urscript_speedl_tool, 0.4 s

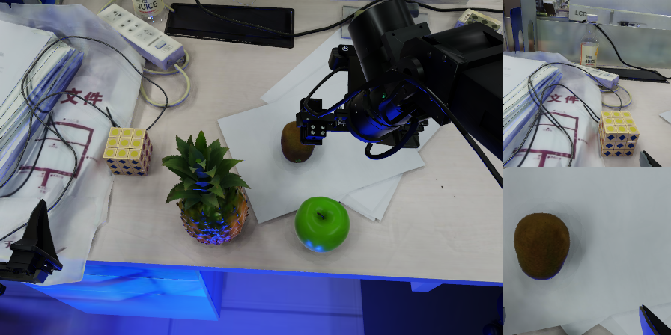R 127 496 322, -16 93 32, 99 15 6, 87. L -294 448 193, 10 7 99, 99 -4 -10, 88. Camera 603, 0 88 48, 100 0 0

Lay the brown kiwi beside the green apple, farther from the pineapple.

speedl(in_tool([0.033, -0.038, 0.027, 0.02, -0.09, 0.17]), a=5) # right
rq_move(0) # right
speedl(in_tool([0.000, 0.000, 0.000, 0.00, 0.00, 0.00]), a=5) # left
rq_move(0) # left
